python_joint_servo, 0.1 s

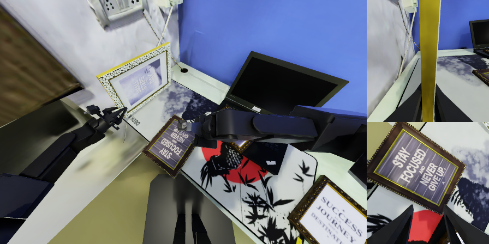R joints -48 34 82 -127 -40 -2 72, 386 -15 106, 23 41 -88, 97 -9 21, 50. L joints -1 -47 -13 84 32 -31 21, 534 308 87, 79 -62 1, -62 -78 -8, 15. Torso joints 80. Base. Camera 219 25 494, 50 1 -86, 0 -100 -1
right.servo_j([-0.829, 0.586, 1.432, -2.211, -0.693, -0.038, 1.257])
right.gripper.move(0.050)
left.servo_j([-0.022, -0.817, -0.226, 1.461, 0.559, -0.542, 0.371])
left.gripper.move(0.015)
torso.move(0.080)
base.move(0.000, 0.000, 0.000)

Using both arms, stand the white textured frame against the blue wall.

right.servo_j([-0.897, 0.586, 1.448, -2.211, -0.660, 0.048, 1.258])
right.gripper.move(0.064)
left.servo_j([-0.001, -0.770, -0.246, 1.514, 0.414, -0.453, 0.359])
left.gripper.move(0.000)
